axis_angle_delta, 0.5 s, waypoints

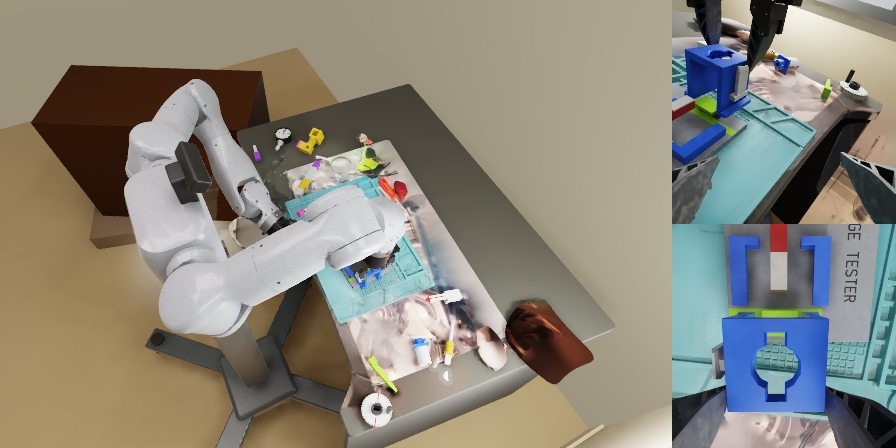R 406 -125 84, 0 0 -100, 100 4 0, 54. L 269 -19 80, 38 -84 -39, -83 -49 26, 82. Camera 68 -577 1118, 26 51 -82, 89 -45 0

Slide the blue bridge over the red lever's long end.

right position: 0.1 0.1 -1.1; rotation: -0.48 -0.11 -0.87 0.3; gripper: 3.8
left position: 0.0 0.0 0.0; gripper: 8.3
